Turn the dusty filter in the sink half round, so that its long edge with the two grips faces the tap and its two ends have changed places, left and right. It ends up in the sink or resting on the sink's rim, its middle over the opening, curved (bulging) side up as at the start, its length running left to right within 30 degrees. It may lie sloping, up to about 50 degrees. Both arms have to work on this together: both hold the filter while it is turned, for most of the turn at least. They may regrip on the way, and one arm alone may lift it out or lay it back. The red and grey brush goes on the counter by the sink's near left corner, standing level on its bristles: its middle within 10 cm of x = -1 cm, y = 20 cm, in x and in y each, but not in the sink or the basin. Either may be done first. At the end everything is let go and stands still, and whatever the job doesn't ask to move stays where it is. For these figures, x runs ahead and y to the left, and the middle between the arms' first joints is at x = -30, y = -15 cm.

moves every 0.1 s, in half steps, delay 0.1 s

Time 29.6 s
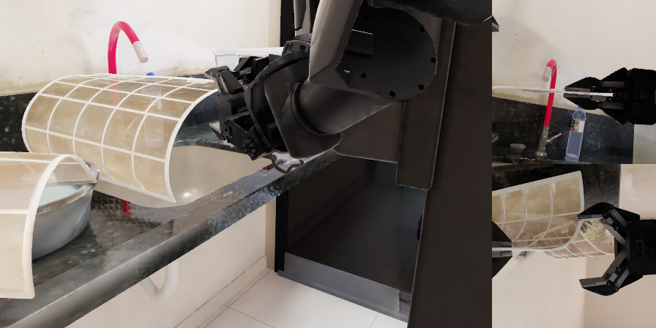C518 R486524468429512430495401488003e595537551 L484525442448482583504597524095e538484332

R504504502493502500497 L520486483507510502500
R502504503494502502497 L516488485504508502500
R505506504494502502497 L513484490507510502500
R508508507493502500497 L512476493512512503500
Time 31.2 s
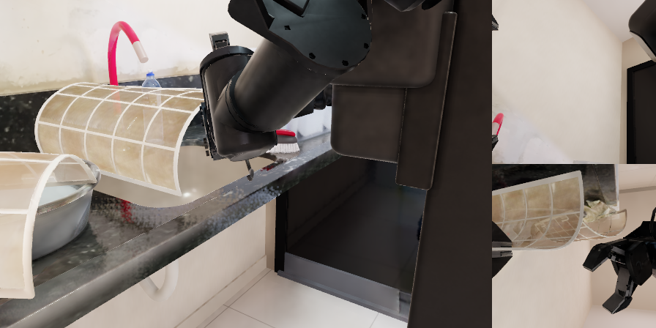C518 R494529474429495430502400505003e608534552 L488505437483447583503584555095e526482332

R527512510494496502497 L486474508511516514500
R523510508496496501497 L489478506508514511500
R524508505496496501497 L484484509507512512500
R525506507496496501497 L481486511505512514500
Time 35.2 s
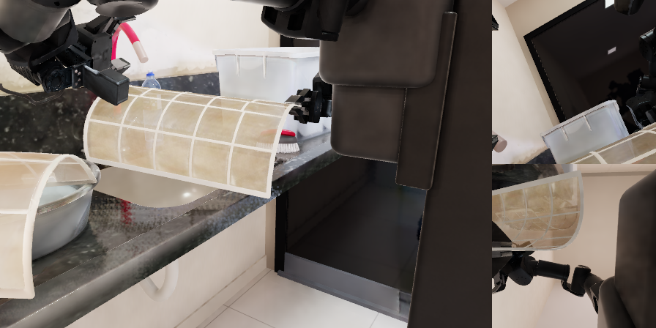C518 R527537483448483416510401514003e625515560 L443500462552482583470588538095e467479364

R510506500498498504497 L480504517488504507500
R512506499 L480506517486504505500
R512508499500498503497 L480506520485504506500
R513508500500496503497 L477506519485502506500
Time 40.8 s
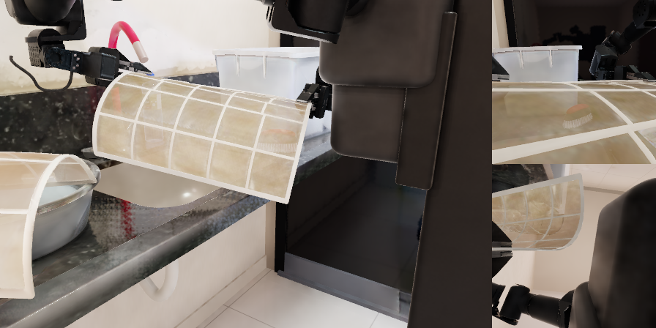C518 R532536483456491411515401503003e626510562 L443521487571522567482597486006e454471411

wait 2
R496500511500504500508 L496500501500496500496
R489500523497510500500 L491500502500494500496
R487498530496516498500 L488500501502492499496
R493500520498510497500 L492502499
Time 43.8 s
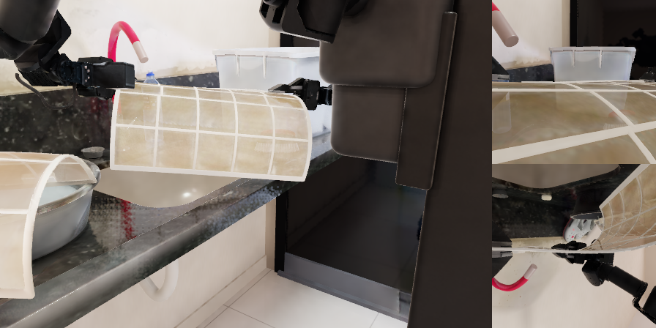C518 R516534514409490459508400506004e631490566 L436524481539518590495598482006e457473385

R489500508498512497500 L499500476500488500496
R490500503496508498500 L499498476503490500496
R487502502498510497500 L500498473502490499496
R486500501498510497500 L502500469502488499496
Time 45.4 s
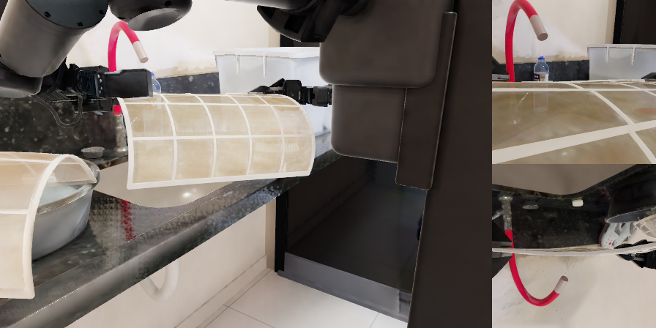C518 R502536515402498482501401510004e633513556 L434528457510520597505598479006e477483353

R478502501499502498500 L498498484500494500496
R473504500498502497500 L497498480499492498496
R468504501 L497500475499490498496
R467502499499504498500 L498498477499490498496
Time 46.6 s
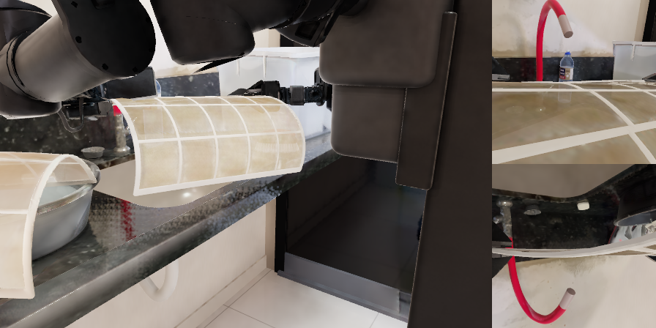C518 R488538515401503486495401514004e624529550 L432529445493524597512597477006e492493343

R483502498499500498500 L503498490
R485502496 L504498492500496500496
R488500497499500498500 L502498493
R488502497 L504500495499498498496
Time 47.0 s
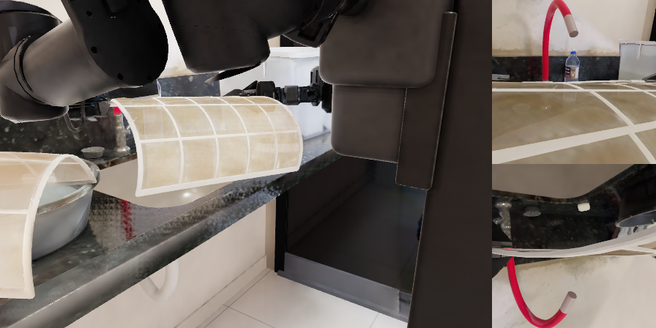C518 R485538515401504486494401514004e621531549 L431529443490525596513596477006e495494341

R488502497 L504500495499498498496
R489502498497500500500 L505500494499496498496
R490500497 L505498494
R490500497 L504498495
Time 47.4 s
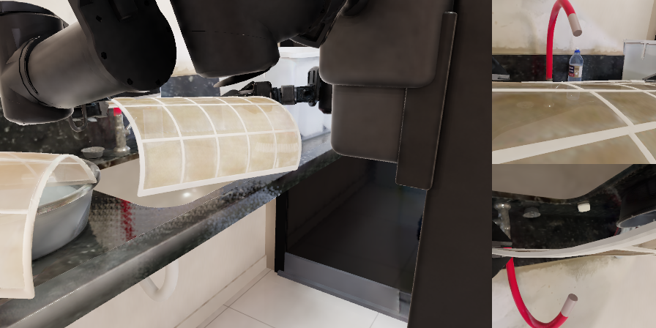C518 R483539515401505487493401516004e619533548 L431529442488526596514596476006e497495340

R490500497499500498500 L504500495500498500496
R489502498 L504502495
R489502498 L504500495499498498496
R489502498 L504500495497498500496
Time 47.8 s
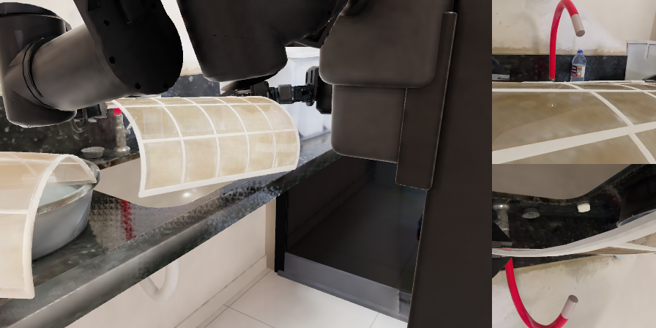C518 R482539515401505487493402516004e618534548 L431529441486526596515596476006e498496340

R489500498499500498500 L504500495500496500496
R490500497 L504500495
R495500496e497510490 L503500498
hold
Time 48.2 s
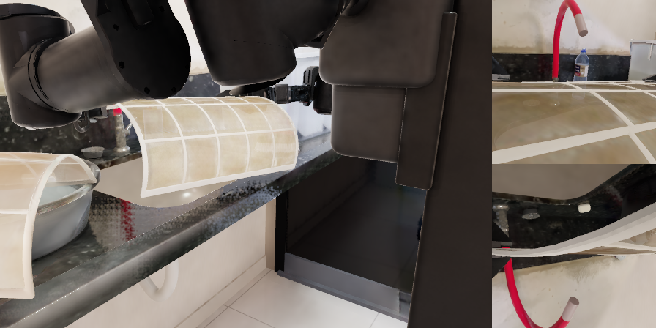C518 R480539515401506487492402516004e616535547 L431529439484526595516596476006e500496339

L504500502
L504500502
L504500502
L504500502
L504500502
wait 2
R511498502500502500540 L501500504499502498496
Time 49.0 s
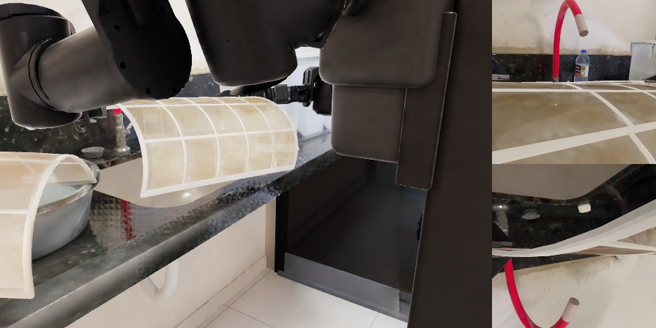C518 R480539515401506487492402517004e617536546 L431529439484526595516596476006e500496339

R524498505499502498540 L497500510497504500496
R530500513500504497540 L489500508497502500496
R530500517502504499540 L485502506498502497496
R525500514502504499537 L486502505
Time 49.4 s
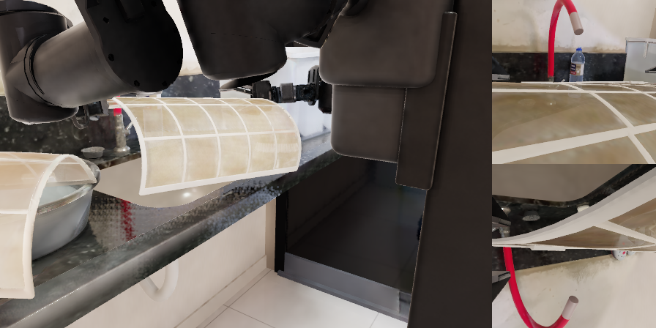C518 R484539514401507487491402517051e620533547 L431529442487528595516595475006e497495340

R526504515498506497523 L484502509
R528504517495508496509 L481500511
R528506517493508498500 L481498514
R528506517493508498500 L479500515502498499496
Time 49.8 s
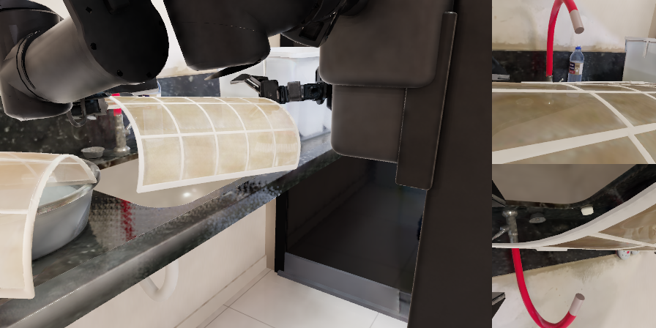C518 R490539517401507491491403521081e626529547 L430529445489528595517595474006e493493342

R529508519495508496500 L479500515
R530506517495506496500 L478500514
R526506515495506496500 L481498511503500500496
R525508517493508498500 L479500515503498500496
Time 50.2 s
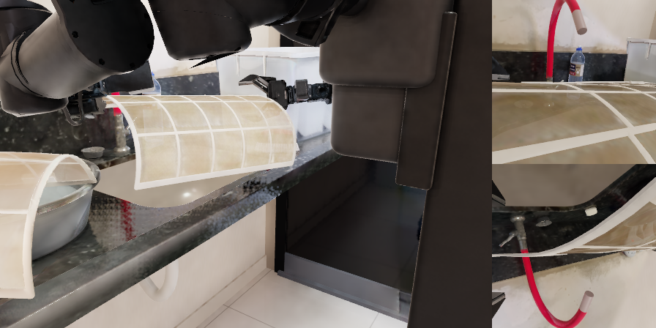C518 R495540519401509494490404526081e631526548 L427529448490527596517595475006e489491344

R524510519490510497500 L477502519503494500496
R524514519489512496500 L478500524504494502496
R526512518489510496500e524488489 L481502524504496502496
R525512517489510496500 L481502521504494502496
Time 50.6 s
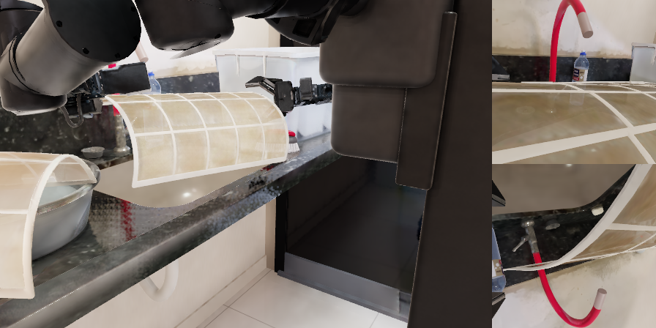C518 R500542521401510499490406534081e635523547 L424529453487524596517596478006e485489346

R523514518489510496500 L481506521504494502496
R524514515489510496500 L484508522502494503496
R525514517489510496500 L483510525501494504496
R525514517489510496500 L483510525504492505496
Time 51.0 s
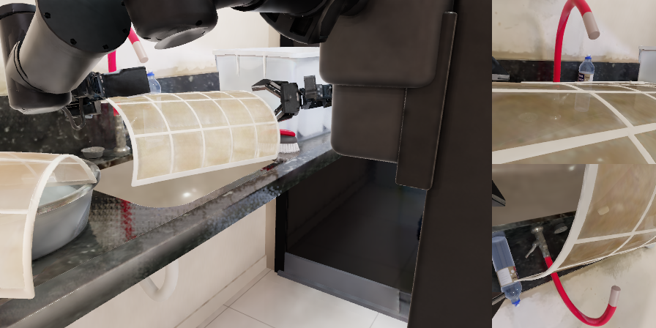C518 R503544523401513504490410541081e638521546 L422530458483521596516597481006e482487349

R525514517490510497500 L483510525504494505496
R517510512493506498500 L491508514
R516512511493506498500 L491510514500494503496
R518512511490508497500 L486512518499492506496
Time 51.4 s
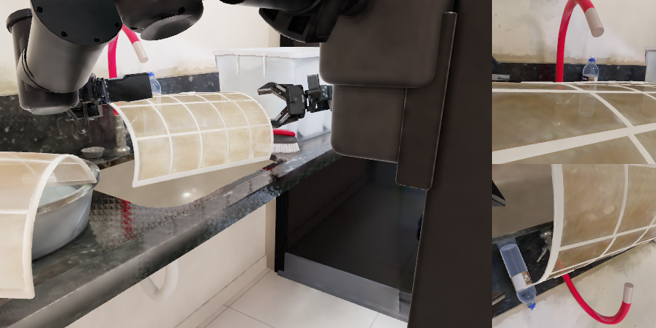C518 R508546526401514508491413549081e642518545 L419531462479519596513598484006e478485352

R522516509488508497500 L491514524500494507496
R523514511490508497500e520492483 L489514523500492507496
R523514511490510497500e521492482 L491518524500492507496
R517512510492508496500 L494512515499496506496
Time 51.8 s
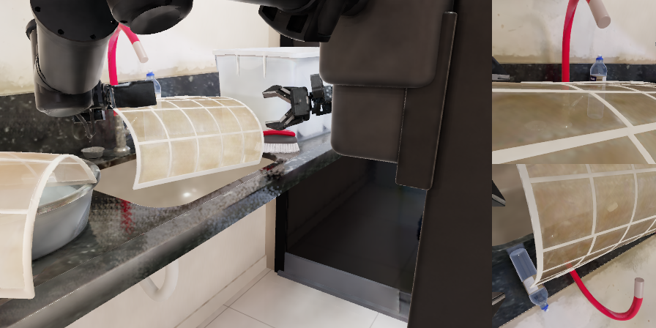C518 R512548527402517512493418557081e644516543 L418534468473517595509598485006e475483354

R513512508490506497500 L496514515499496506496
R515510506489508498500 L493514518499492508496
R518514507488508497500 L499518523498494507496
R519514506486508498500 L499518523498494507496
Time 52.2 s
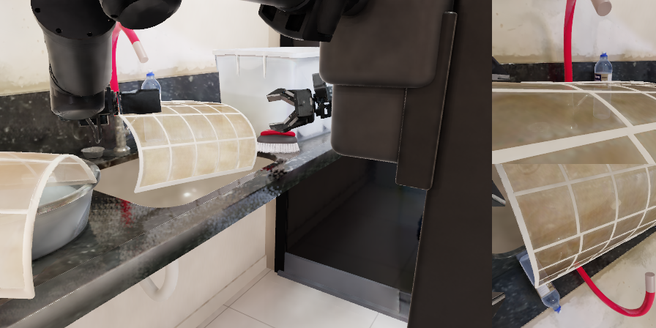C518 R515551527403520515494423564081e647515540 L418536472470516594505599485006e472482358

R515512506489508498500e516498478 L497516520498494507496
R515514504488508497500e517500475 L500518520498494507496
R516514505486508498500 L499520518497494510496
R518514504484508499500 L503522520497494510496
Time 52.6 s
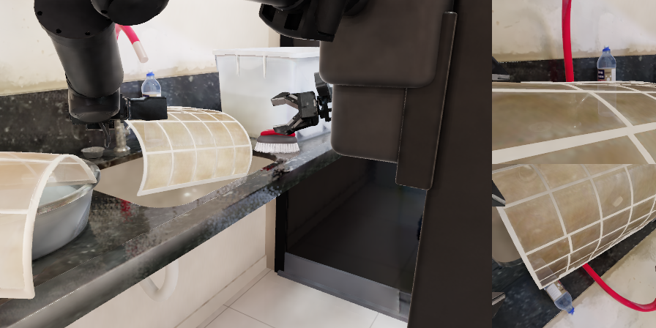C518 R517552527404521517497430572081e650515537 L418539476465515592500599484006e468481362

R518514504483510498500 L503522520496494508496
R514512505490508497500 L501514514496496505496
R514510505490506497500 L500514513498496507496
R515510504486508498500 L496516515497494510496
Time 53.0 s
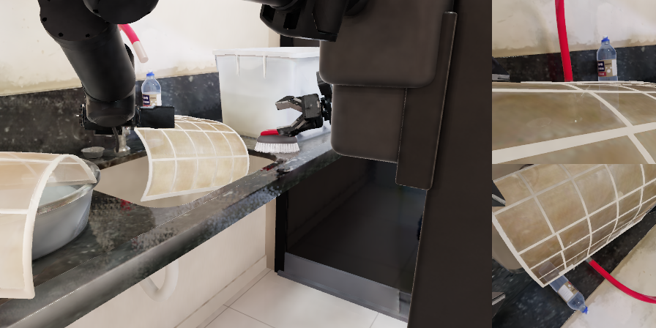C518 R520555527405524519500438578081e652514533 L419543479461516591496598481006e465481367

R518512504483510498500 L503522520496496511496
R517512502483508498500 L503518518497496510496
R518510504483510498500 L502518516496496508496
R521512505483510498500e518494467 L500520517494494509496
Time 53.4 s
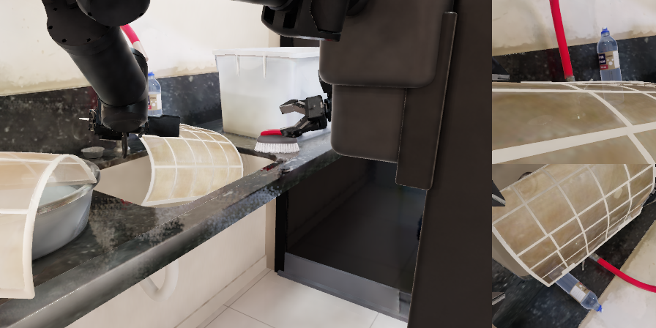C518 R523556527406527521503447585081e654513530 L420546483458516589491597479006e462482372

R522512503483510498500e519492466 L499522518496494511496
R518512504485508496500 L502518516496496508496
R518512504485510496500 L494520509493498508496
R521510505480510497500 L488522507490500510496
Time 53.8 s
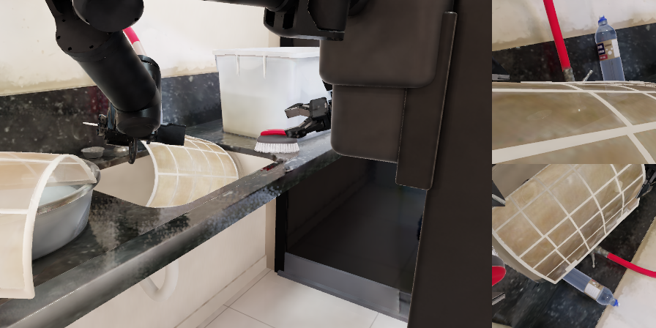C518 R526558527408531523509459591081e658511524 L421551486455516588486596475006e459484378

R525510504478512497500 L484528505487500512496
R519508506488508497500 L487522500489498508496
R516506505490506497500 L486522495486500505495
R516506505487506500500 L481524494483502508495
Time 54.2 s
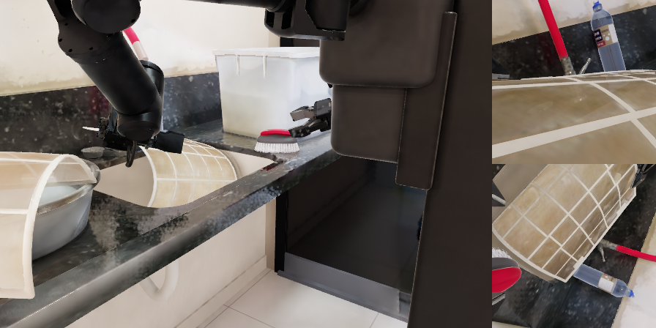C518 R530559527409535524514469594081e660509521 L419554487454520587481593469007e458484382

R518508507484508499500 L475526493482502509494
R520512507485508496500 L474530489482502509493
R520508510488508497500 L477530489482502509492
R520506513488508497500 L477532489482500509490
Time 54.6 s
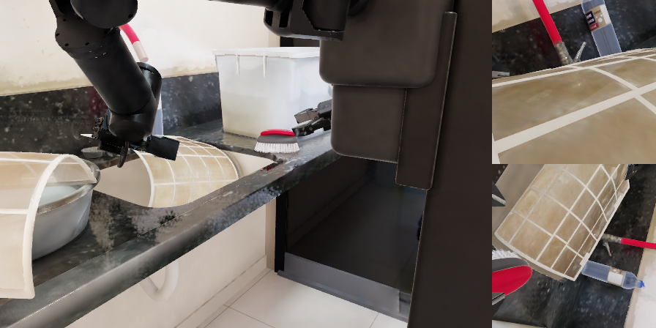C518 R533560528411538525519481596081e662506517 L417559487456527585475588459013e456483385

R517504512487508500500 L480530493482500509489
R516502511489506498500 L480526493483500508487
R512506509493504498500 L484516495489500506486
R508502511496504498500 L484516495490500507484
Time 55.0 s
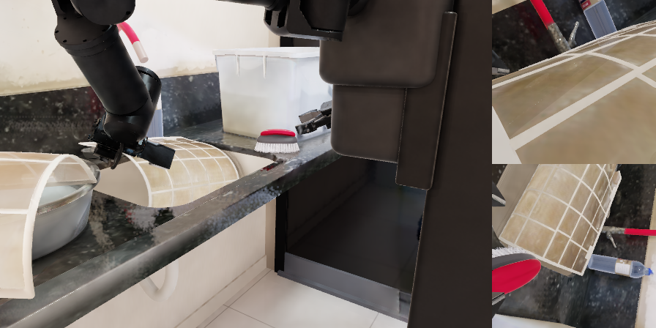C518 R536560530412540526523489597081e663504514 L415563487455533583471582451018e455482388

R508500514496504501500 L484518495488500507484
R509500516496504501500 L484522495488500507483
R509502516494504499500 L485518496488500507482
R508502514494504499500 L488516497488500507481
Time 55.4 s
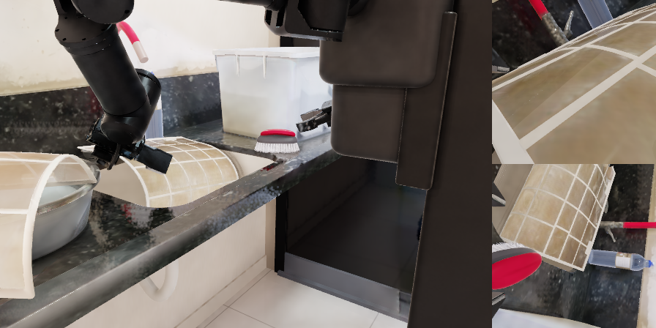C518 R537559532412540526526494596081e664503513 L413567487455537581467578446021e455482391

R507500512 L488514497490500507480
R507502510497502500500e500492510 L489508498494500505479
R504502509e501492512 L490508497494500505479
R504504509500502500500 L492510499494500505490
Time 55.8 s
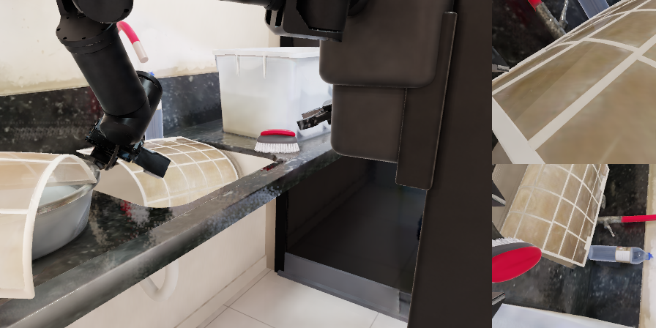C518 R537558534412539527528496596081e664502512 L412568487454539580465574443023e454481393

R504502512 L490508500494500505490
R506504511497502500500 L492508499494500505490
R506502511 L492508499494500505490
R504502512 L490508497494500505490
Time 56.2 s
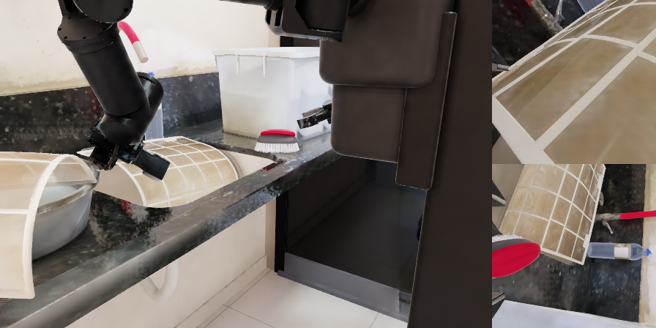C518 R538558536412539527529498596081e664501512 L412570487454541579463571441025e454481395

R504502512497502500500 L489510496494500505490
R503502510 L489510496492500503490
R504502512e500494513 L489510496492498503490
R504502512500502500500e501492514 L489508496494500505490
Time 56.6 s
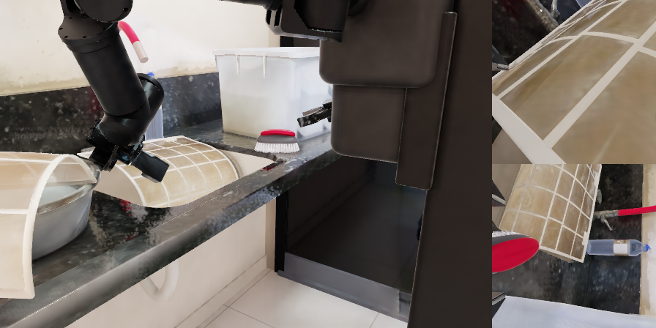C518 R538557537412538528530500595081e665501512 L411571487454544577461569438026e454481397

R505504506 L489506496495500504490
R504506502 L491504494
R503506500 L491502494
R501504502 L492502496
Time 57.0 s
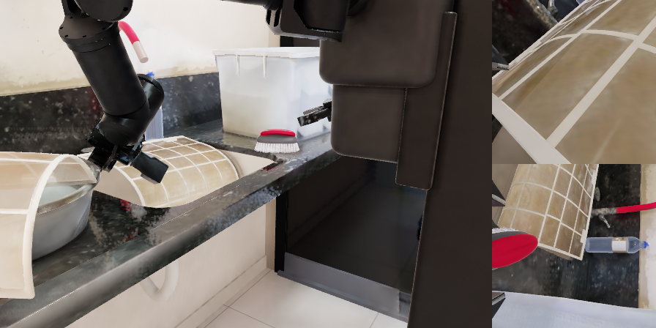C518 R538557538412538528531500595081e665500514 L411572487454544577460568438026e454481397

R501504502 L492502496
L492502496
L495500496
hold
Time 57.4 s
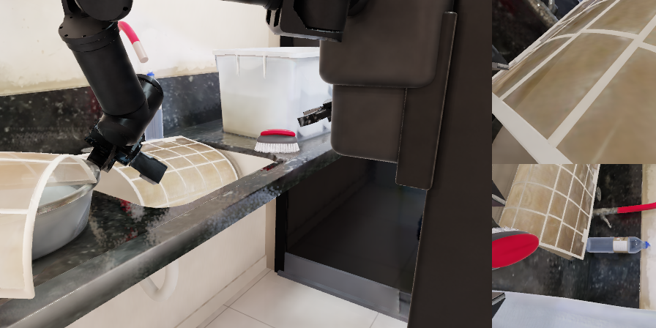C518 R539558538412538528531500595081e665500514 L410572487453544577460567437026e454481397

hold
hold
hold
R500504500500498500492 L500502503495506496539
R500510503500496500492 L501506504491512492539
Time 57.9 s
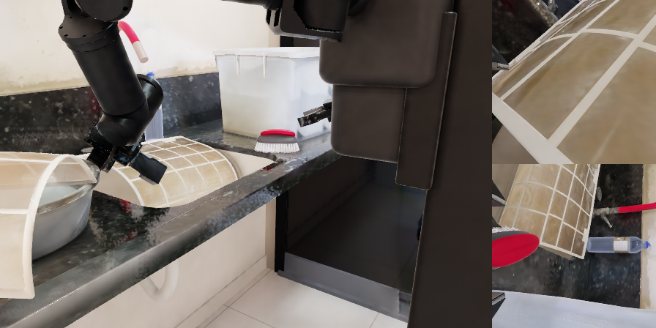C518 R539558538412538528530500595080e664500514 L410573487454546576461566436028e454480398

R498514504500494500494 L497504510486518488533
R495514506500494500500 L494500515484522485514
R494514505500494500500 L491498514482524483500
R494514505501494502500 L491498514482524483500
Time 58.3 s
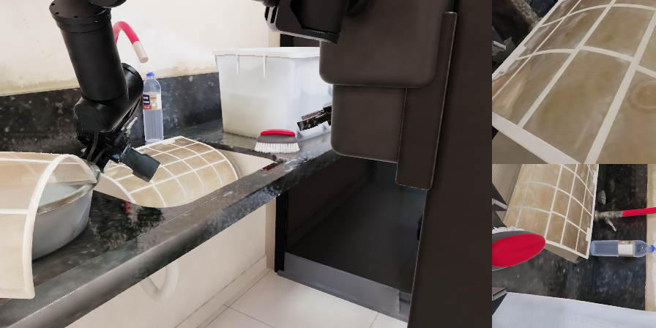C518 R538561539411539525527500596074e664501516 L412576487473561574459563434064e453476402

R491518504500494503500 L490502513481524484500
R488522504 L487506512482524486500
R484520505 L484510509484518489500
R480520503 L485518504487514492500
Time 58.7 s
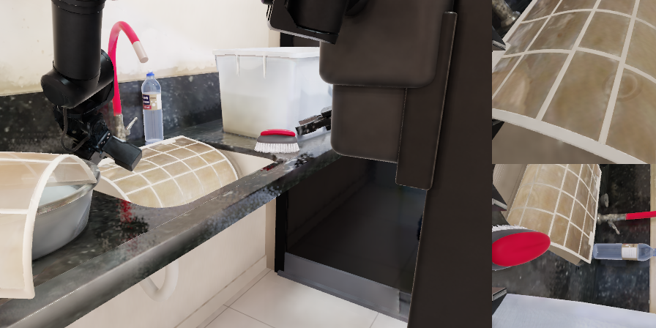C518 R537565540411539522524500597074e662504518 L410578489491572569455559432064e453474410

R480520503 L488518501490512493500
R478518504 L486504495493506498500
R478518504 L486490491495500504500
R478516504 L486484488
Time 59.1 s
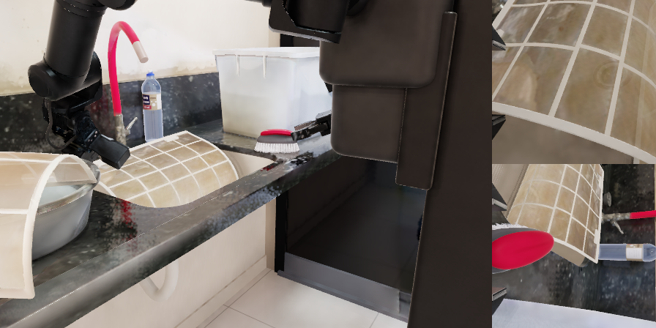C518 R533570541410539522524500597074e659510520 L407580487496578562453554430064e454476417

R484510502 L488474491502500503500
R488504501 L490472490
R493504500 L491468492504498502500
R493504500 L492468493
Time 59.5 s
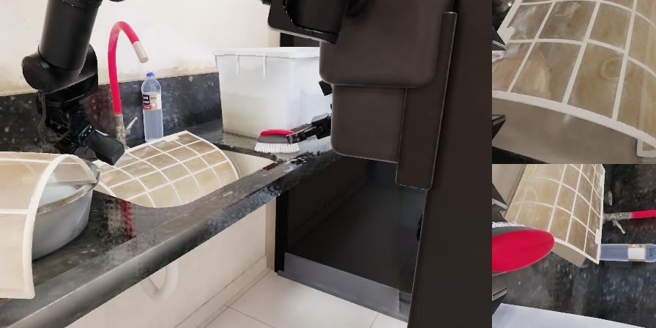C518 R531571542410538522524500597074e658513521 L405576484495578563452553430064e454473414

R494504499 L494472495
R496502501 L494472495501500502500
R497502500 L494472495
R497502500 L494472495504498502500
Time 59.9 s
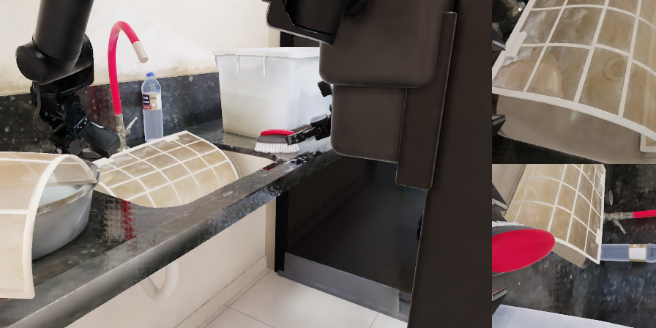C518 R530572542410538522524500597074e657514521 L403572482493578562452552430064e454470412

R496502498 L494472495
R496500498 L496476495
R497500500 L496476498
L499482498
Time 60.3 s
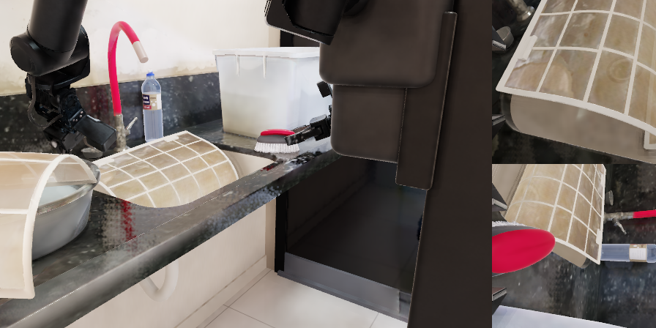C518 R530572542410538522524500597074e657514521 L402567480492577563452552430064e454467409

R497500500 L499484498
L499484498
L499482498
R497502500 L497484500
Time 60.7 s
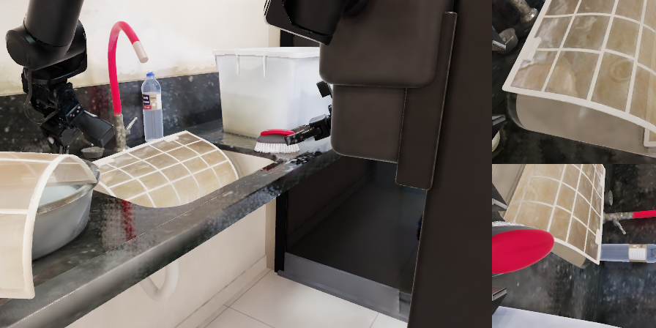C518 R530572542410538522524500597074e657515521 L401565479492577563452552430064e454466408

L498484501
L498486501
L497486500504500502500
L497486500
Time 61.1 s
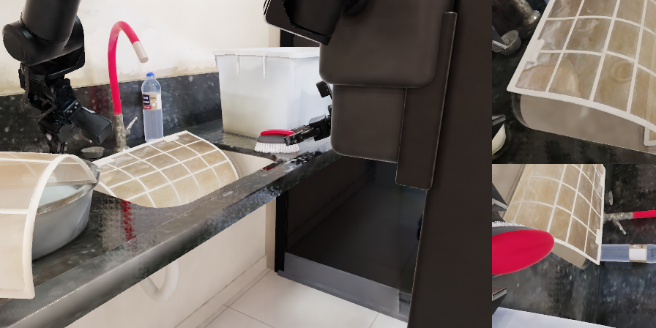C518 R529572542410538522524500597074e657515521 L400563478491577563452552430064e455464407

L500486500
L500486503
L501488502
L500488500
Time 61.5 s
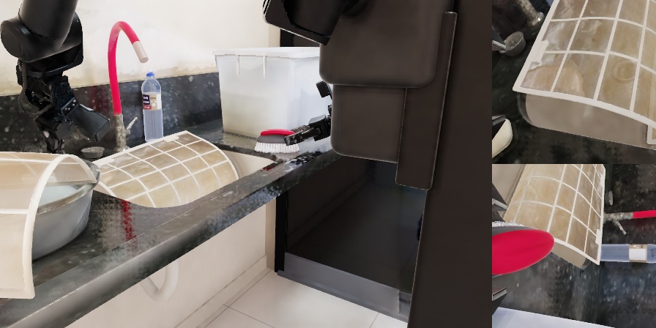C518 R529572542410538522524500597074e657515521 L400561478491577563451552430064e455464406

R498502501 L500486500
L498486501
L500488503
L500490503
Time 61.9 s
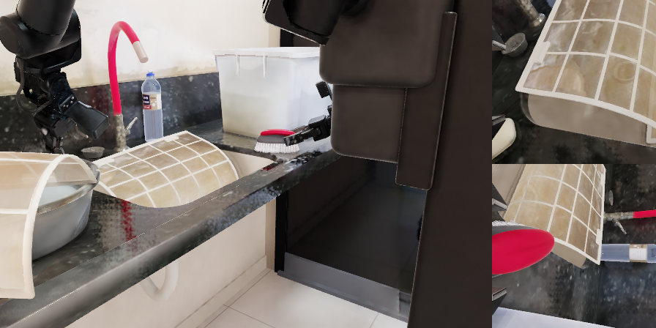C518 R529573542410538522524500597074e656515521 L399560477491577563451552430064e455463405

L500492503
L501494504
L501496504
L501496504
L501496504
L501496504
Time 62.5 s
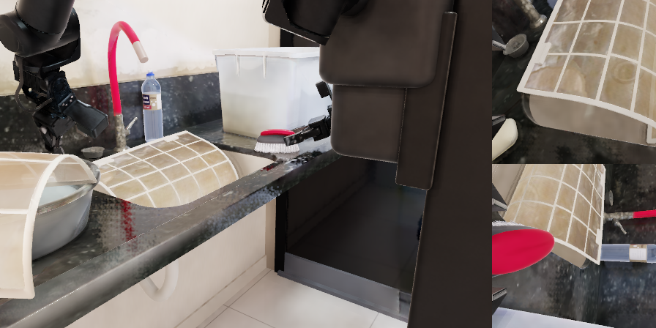C518 R529573542410538522524500597074e656515521 L399559477491577564451553430064e455463405

hold
R500500500500500500460
R500500500500500500460
R500500500500500500460
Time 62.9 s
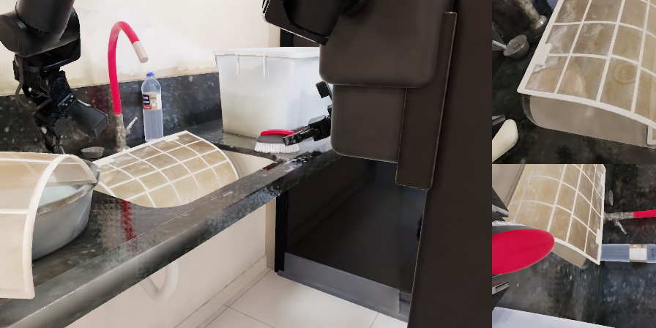C518 R529573542410538522524500597048e656515521 L399559477491576564451553430064e455463405

R500500500500500500460
R500500500500500500460
R500500500500500500460
R500500500500500500460
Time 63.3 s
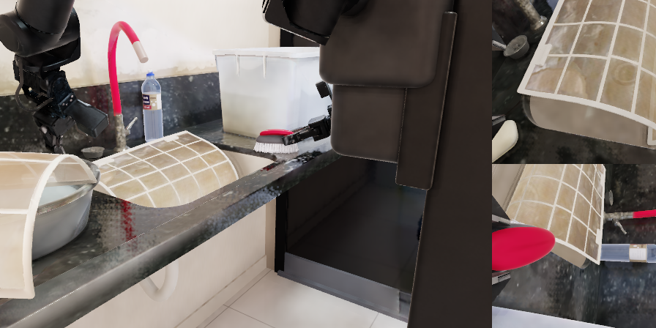C518 R529573542410538522524500597047e657515521 L399559477491576564451553430064e455463405

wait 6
R504488495
R504476489
R508458484
R510450480
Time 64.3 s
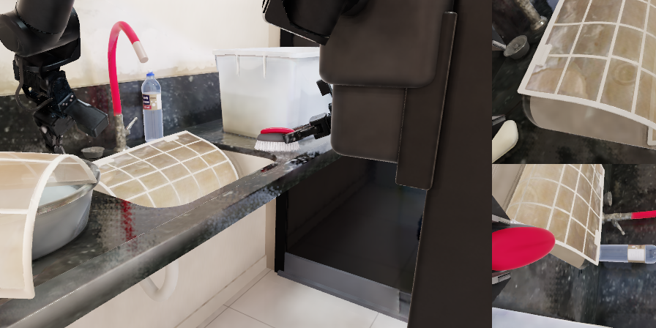C518 R530569540410538522524500597047e658513521 L399559477491576564451553430064e455463405

R506468485
R504488492
hold
hold
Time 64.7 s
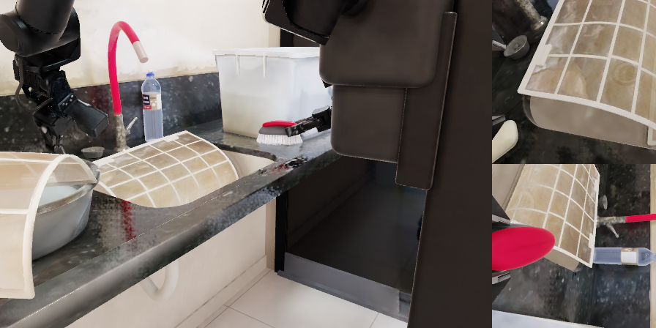C518 R531565538410539522524501597047e659510520 L399559477491576564451553430064e455463405

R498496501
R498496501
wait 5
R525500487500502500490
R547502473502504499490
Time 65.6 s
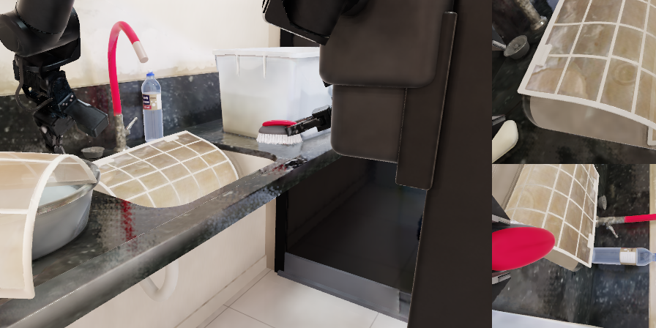C518 R532564538410537522524500597047e661508519 L399559477491576564451553430064e455463405

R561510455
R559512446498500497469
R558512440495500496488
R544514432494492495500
